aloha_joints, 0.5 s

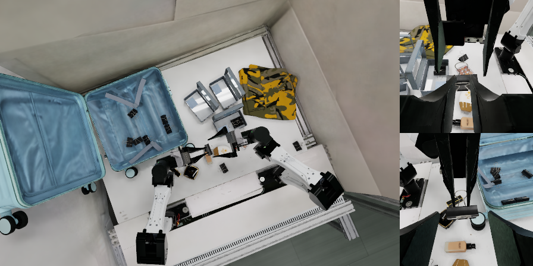R joints 25 77 41 38 -60 5, 257 -26 243, 9 100 0, 99 -9 -8, 74. L joints -24 87 42 56 67 -16, 259 16 247, -3 -100 8, -100 4 9, 20. Camera 278 28 1061, 7 -3 -100, -36 -93 0
[-0.422, 1.510, 0.735, 0.979, 1.177, -0.281, 0.21, 0.433, 1.351, 0.708, 0.655, -1.045, 0.088, 0.77]

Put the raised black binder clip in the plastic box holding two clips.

[-0.422, 1.510, 0.735, 0.979, 1.177, -0.281, 0.05, 0.433, 1.352, 0.712, 0.663, -1.045, 0.093, 0.73]
